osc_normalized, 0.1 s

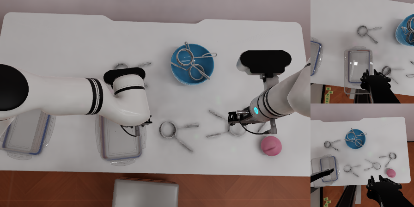R 285 -248 199, 0 0 -100, 2 -100 0, 26. L 292 28 77, 1 0 -100, 14 -99 0, 27. Camera 160 -8 846, 25 -2 -97, 2 -100 3

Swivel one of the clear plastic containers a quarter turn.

[0.000, 0.000, 0.000, 0.000, 0.000, 0.000, 0.15, 0.000, -0.001, -0.017, 0.000, 0.000, 0.000, 0.17]
